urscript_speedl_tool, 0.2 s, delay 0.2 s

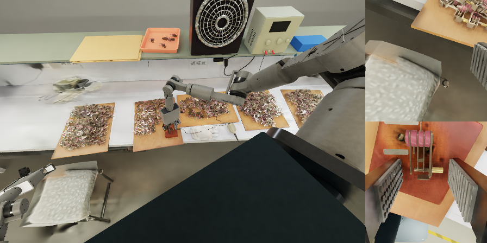R -65 779 496, 0 100 0, 85 0 53, 41. L -683 725 232, -38 68 63, 86 0 51, 81. Base. Head -31 54. Camera 833, 0 81 58, 100 0 0

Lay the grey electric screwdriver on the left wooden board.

speedl(in_tool([-0.008, 0.004, -0.048, -0.02, -0.02, -0.02]), a=5) # right
rq_move(95) # right
speedl(in_tool([0.000, 0.000, 0.000, 0.00, 0.00, 0.00]), a=5) # left
rq_move(0) # left
set_base([0.000, 0.000, 0.00])
set_head([0.00, 0.00])
